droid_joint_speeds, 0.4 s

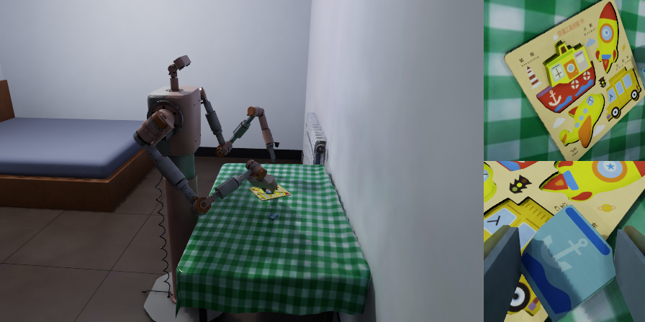R joints 132 -81 -131 -83 52 70 -28, 476 -6 53, 29 63 -72, 92 -38 4, 40. L joints -110 -89 108 -121 -31 109 -41, 492 225 155, 30 -49 -82, -1 -86 51, 78. Camera 513 -1776 863, -10 93 -34, 99 10 0

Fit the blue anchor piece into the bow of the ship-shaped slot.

[0.21, -0.31, -0.15, 0.34, 0.02, 0.09, -0.11, 0.54, 0.00, 0.00, 0.00, 0.00, 0.00, 0.00, 0.00, 0.00]
